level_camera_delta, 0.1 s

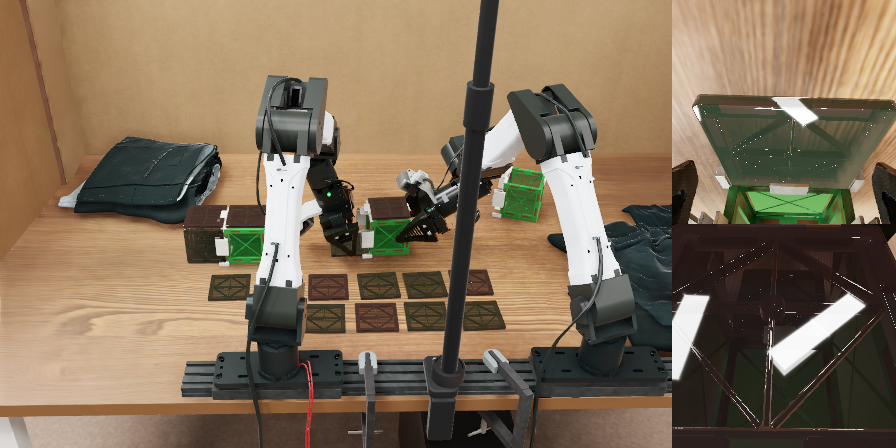R 125 821 1251, -84 53 -6, -8 -1 100, 77. L 27 839 1240, 36 93 2, -8 1 100, 91. Camera 862, 0 54 84, 100 0 0

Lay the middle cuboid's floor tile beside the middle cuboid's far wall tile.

R500500500500500500489 L497508501500499502501
